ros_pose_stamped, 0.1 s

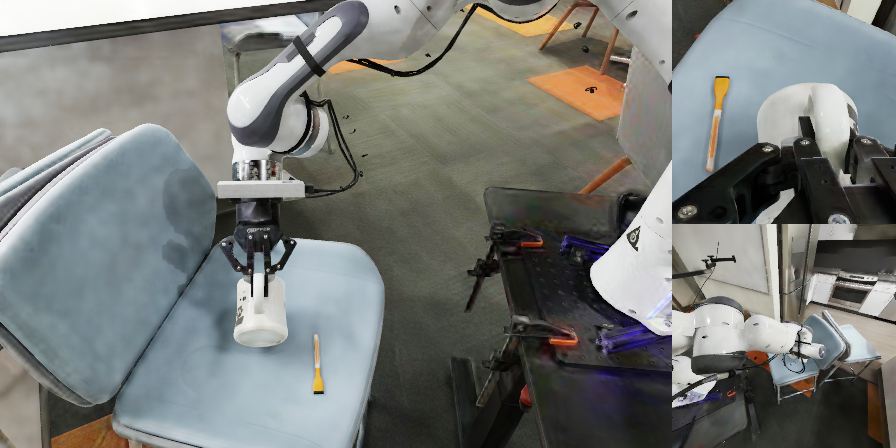R 625 34 130, -12 73 -67, 98 18 3, 18. Camera 480 529 749, 3 -74 -67, -100 -8 4
pose: {position: {x: 0.6247, y: 0.0336, z: 0.1301}, orientation: {x: -0.581, y: -0.707, z: -0.267, w: 0.303}}
gripper: {position: 0.0182}

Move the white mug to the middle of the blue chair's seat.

pose: {position: {x: 0.6202, y: 0.0280, z: 0.1178}, orientation: {x: -0.599, y: -0.656, z: -0.308, w: 0.341}}
gripper: {position: 0.0000}
